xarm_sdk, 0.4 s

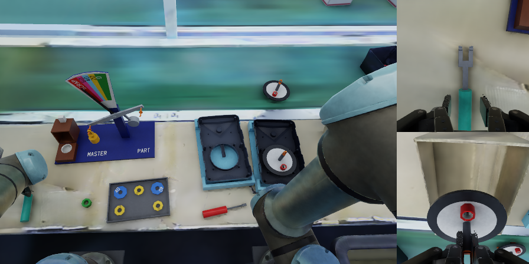R 399 -624 168, 56 5 -83, -8 100 0, 13. L 242 525 53, 0 0 -100, 19 -98 0, 43. Camera 4 1 799, 53 -5 -85, -3 -100 4
right.set_servo_cartesian([398.5, -623.8, 168.3, 179.8, 34.0, -175.6])
right.set_gripper_position(128)
left.set_servo_cartesian([241.5, 525.2, 53.0, 179.8, 0.1, 10.9])
left.set_gripper_position(415)

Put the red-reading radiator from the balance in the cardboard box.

right.set_servo_cartesian([401.2, -625.3, 122.5, 179.9, 34.0, -175.5])
right.set_gripper_position(0)
left.set_servo_cartesian([241.3, 525.1, 53.0, 179.8, 0.2, 10.9])
left.set_gripper_position(408)
